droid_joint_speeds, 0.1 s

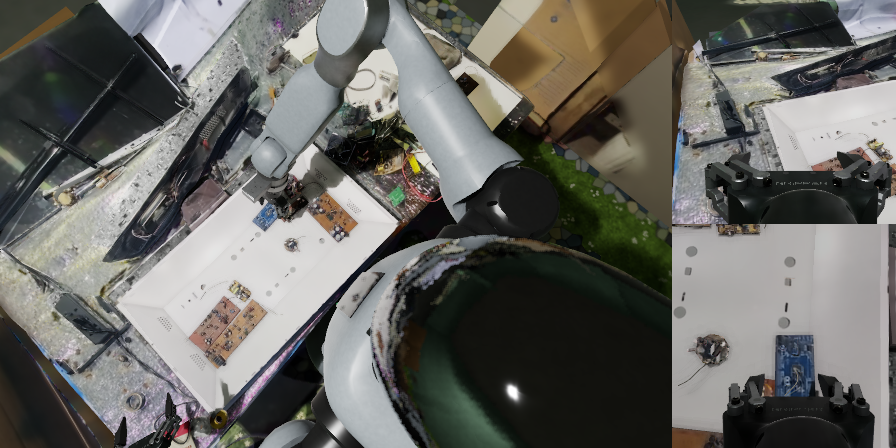R joints -151 -73 65 91 72 -19 -13, 425 -57 47, 4 26 -97, 100 -1 4, 64. L joints 112 -69 -90 -114 -13 28 68, 292 459 223, 74 -31 -60, -38 -93 1, 102. Camera 101 35 1076, 14 -17 -97, -78 -63 0

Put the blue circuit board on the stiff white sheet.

[-0.08, -0.04, 0.00, -0.08, -0.01, 0.02, 0.01, 0.39, 0.00, 0.00, 0.00, 0.00, 0.00, 0.00, 0.00, 0.00]
